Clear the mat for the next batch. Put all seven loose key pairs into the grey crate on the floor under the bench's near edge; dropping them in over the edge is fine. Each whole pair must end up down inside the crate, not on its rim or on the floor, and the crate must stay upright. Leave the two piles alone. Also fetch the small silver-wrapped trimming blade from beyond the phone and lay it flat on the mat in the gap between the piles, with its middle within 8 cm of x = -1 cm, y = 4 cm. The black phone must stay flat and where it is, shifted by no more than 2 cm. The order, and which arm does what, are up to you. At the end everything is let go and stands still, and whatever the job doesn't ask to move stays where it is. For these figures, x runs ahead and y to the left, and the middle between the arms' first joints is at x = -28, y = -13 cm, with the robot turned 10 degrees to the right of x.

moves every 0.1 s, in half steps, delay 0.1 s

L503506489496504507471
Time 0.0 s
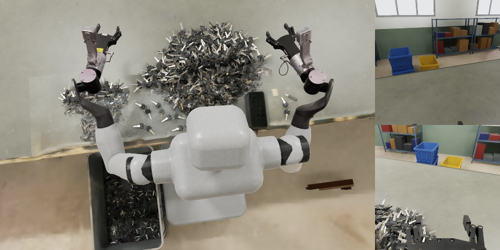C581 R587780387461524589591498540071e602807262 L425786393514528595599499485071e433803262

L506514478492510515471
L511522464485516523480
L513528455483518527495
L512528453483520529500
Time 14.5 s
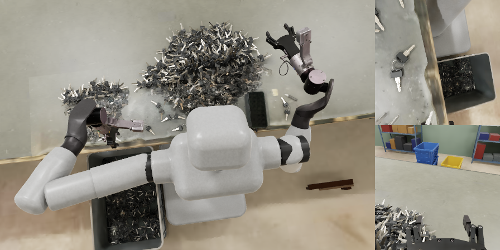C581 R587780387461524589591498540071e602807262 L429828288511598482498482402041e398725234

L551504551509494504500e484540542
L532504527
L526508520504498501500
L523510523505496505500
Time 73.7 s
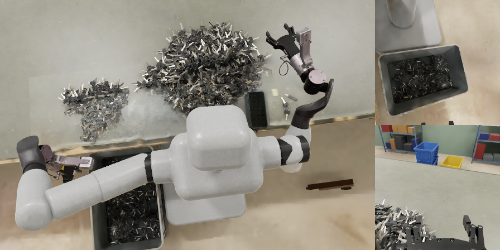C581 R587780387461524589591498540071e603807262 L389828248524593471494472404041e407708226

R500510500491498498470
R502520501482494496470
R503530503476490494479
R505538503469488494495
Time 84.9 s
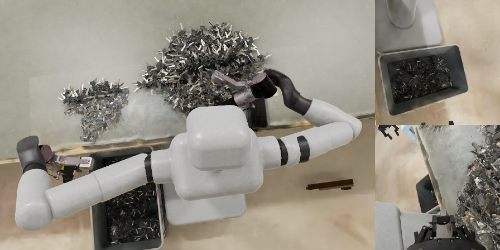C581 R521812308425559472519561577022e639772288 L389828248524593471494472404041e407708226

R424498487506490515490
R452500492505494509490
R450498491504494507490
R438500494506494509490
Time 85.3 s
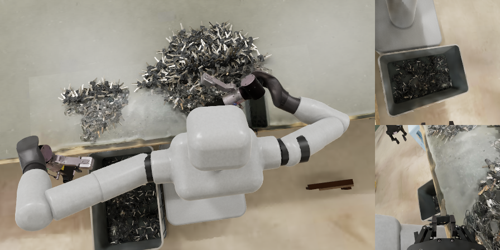C581 R509812307422555470511559580022e632778294 L389828248524593471494472404041e407708226

R424496487506492513490e450530538
R450498493505496509490e471510531
R452500492506494507490
R440500491506494507490
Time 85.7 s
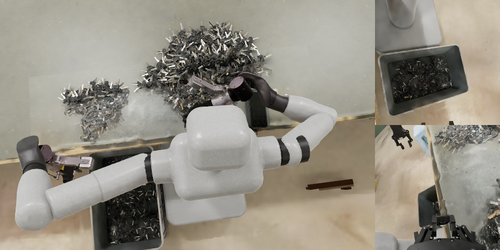C581 R497812305420551469504556583022e625784299 L389828248524593471494472404041e407708226

R424498487507492511490
R450498493506494507490
R452498490505494505490
R440500491508494506490
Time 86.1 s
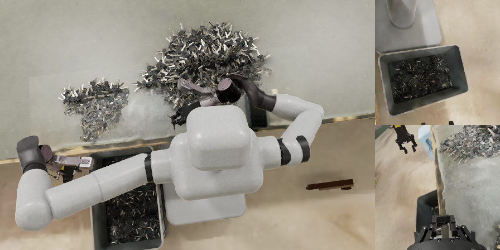C581 R486812304418548468498552585022e615789304 L389828248524593471494472404041e407708226

R426498487509492510490
R452500492506494507490
R451498488503494505490
R439500487508494506490
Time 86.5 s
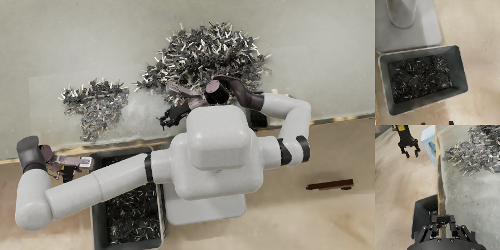C581 R474812302418546467492548587022e605792307 L389828248524593471494472404041e407708226

R425498483509492510490
R454500490506494507490
R453500488505494505490
R440500485510492508490
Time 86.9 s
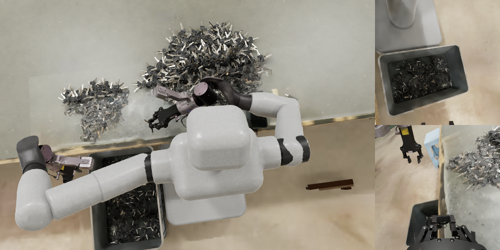C581 R463812300417544466486543589022e595793310 L389828248524593471494472404041e407708226

R426496478511490510490
R453500486505494505490
R456500483506494507490
R442502478509492510490
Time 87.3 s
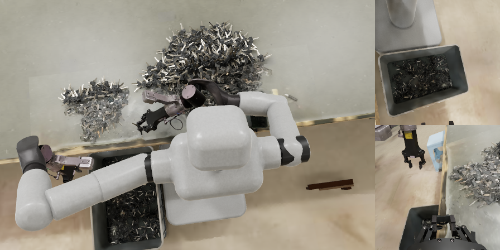C581 R451811297416541465480536591022e585794313 L389828248524593471494472404041e407708226

R431500467511488511490
R455502479508492506490
R460502474506492509490
R449504464510490514490
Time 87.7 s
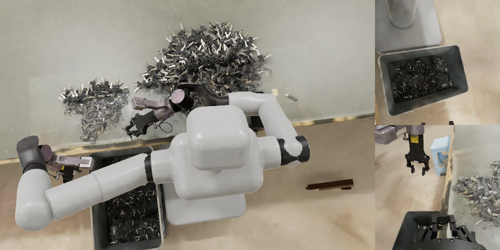C581 R440811293416538462472529592022e575793313 L389828248524593471494472404041e407708226

R441504450510486516490
R465504468506492509490
R474506464507492511490
R470506448510490516490
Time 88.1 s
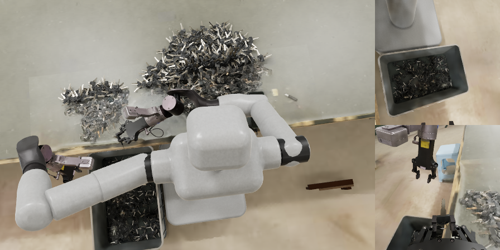C581 R431812286415533459464520591022e567793312 L389828248524593471494472404041e407708226

R468508434509488516490
R480506456505492511490
R492508463505494509490
R496506462505494509490
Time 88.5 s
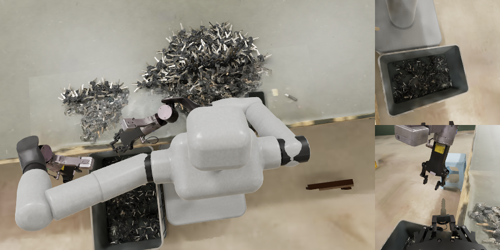C581 R426813276414526456457511590022e563794310 L389828248524593471494472404041e407708226

R497506459502494508490
R496504470502496506490
R498504476503498505490
R499504480
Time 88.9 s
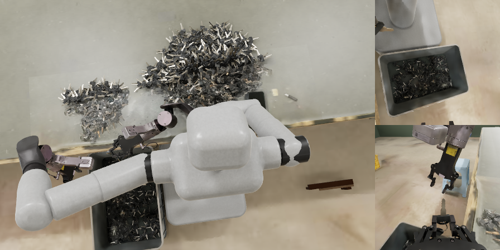C581 R425813270415523453453506588022e561795308 L389828248524593471494472404041e407708226

R499502480501498504490
R499498480502498506490
R500502484
R500504484501498504490
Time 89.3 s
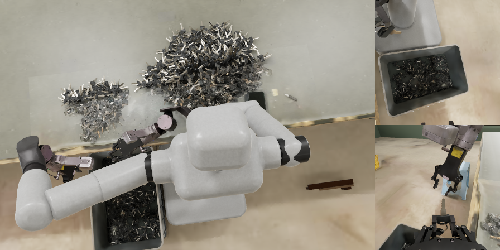C581 R425814267414521453453503588022e561796307 L389828248524593471494472404041e407708226

R498500486
R500502492
R501500496
hold
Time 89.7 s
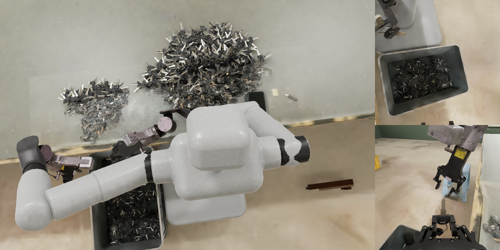C581 R425814265414520453452502588022e561796306 L389828248524593471494472404041e407708226

hold
R501500498500498500519
R501500498500498500519
R500500500500500500515
hold
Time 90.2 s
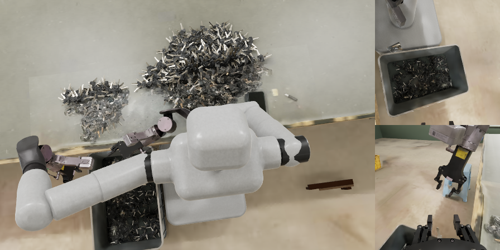C581 R425814265415520452451502587038e561796306 L389828248524593471494472404041e407708226

hold
hold
hold
hold
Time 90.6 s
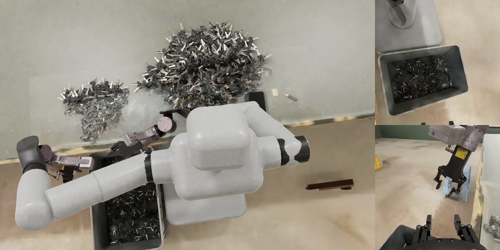C581 R425814265415520452452502587040e561796306 L389828248524593471494472404041e407708226

hold
hold
hold
hold
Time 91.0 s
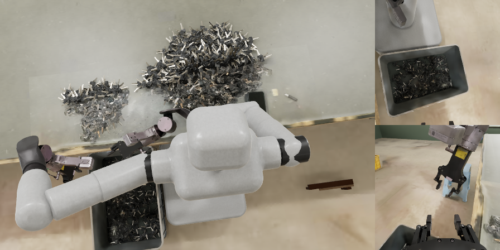C581 R425814265415520452452502587040e561796306 L389828248524593471494472404041e407708226

hold
hold
R525500510499500496485
R553502519497500490485
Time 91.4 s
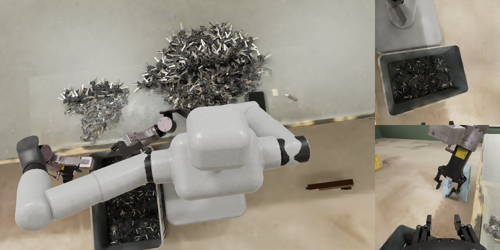C581 R426814265415521452451503587038e562796307 L389828248524593471494472404041e407708226

R568502529499502488489
R570498531499502488500
R570496531499502488500
R545498521500502492500
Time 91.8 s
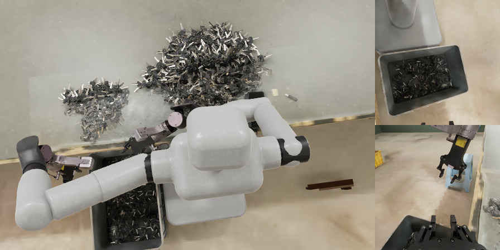C581 R439814269417527452452508588025e573795310 L389828248524593471494472404041e407708226

R544498519498502492500e544502501
R558498524497502488500e556500500
R570500531498504486500
R546498519498504492500
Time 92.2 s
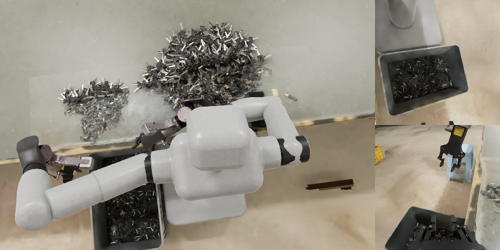C581 R450815273419534453454513588025e583794312 L389828248524593471494472404041e407708226

R546498519498502492500
R558500524499502488500
R568502531500504485500
R545498521500504492500
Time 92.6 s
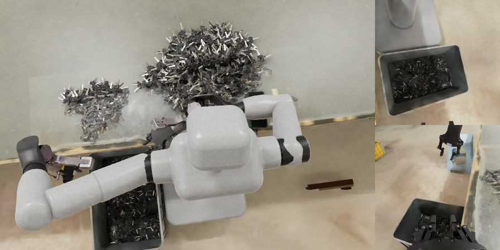C581 R461815277421539454457518588025e593792313 L389828248524593471494472404041e407708226

R547498521498504492500
R560500523497504488500
R570502531498504486500
R545500521500502492500e537490490
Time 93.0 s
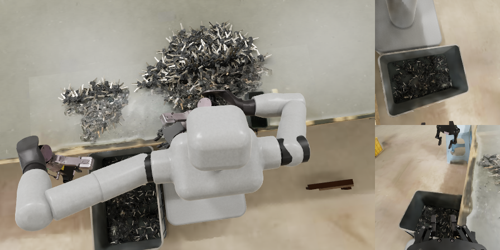C581 R472815281423545455461523589025e602789312 L389828248524593471494472404041e407708226

R545500521500502492500e538490488
R558500522499504488500
R570500531498506486500
R547498521500504492500
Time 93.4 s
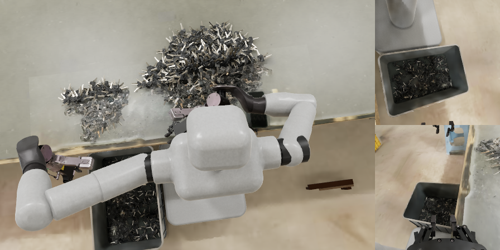C581 R483816285426550455464526590025e611785311 L389828248524593471494472404041e407708226

R545500521500504492500
R558498524499504488500
R571500533500506485500
R545498521502504491500
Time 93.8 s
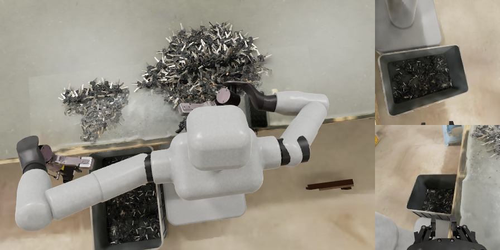C581 R494816290429556457469530590025e620780309 L389828248524593471494472404041e407708226

R547500521502504491500
R560498523499504490500
R570500531500506485500e547466473
R545500521501504489500e528482480
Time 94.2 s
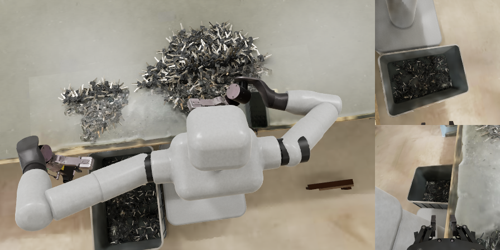C581 R505816294432561459474532591025e628773306 L389828248524593471494472404041e407708226

R544498519500506492500
R560500521499506488500
R572502528502508483500
R545498521501504489500
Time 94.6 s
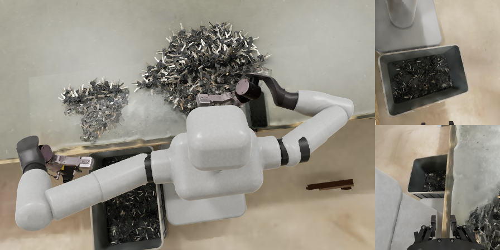C581 R516816298436566461480535592025e634768302 L389828248524593471494472404041e407708226

R547496521501506489500
R561498525502508485500
R572500528502508483500
R544498519501506489500
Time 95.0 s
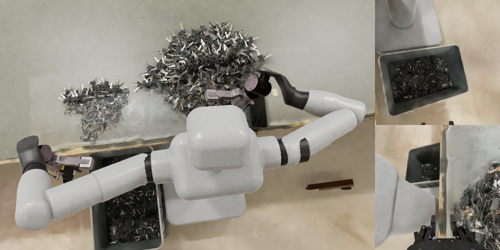C581 R527816302441572463487536592025e640761298 L389828248524593471494472404041e407708226

R547500522503506489500
R560498523504508484500
R572500530505510480500
R544498519503506489500
